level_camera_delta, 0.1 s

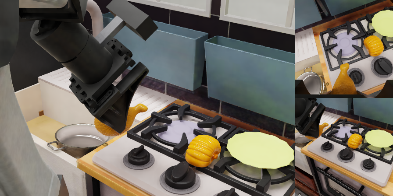R -58 320 543, 51 77 39, 50 10 -86, 45. Camera 398, 0 46 89, 100 0 0

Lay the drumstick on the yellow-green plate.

R539492498500500500456
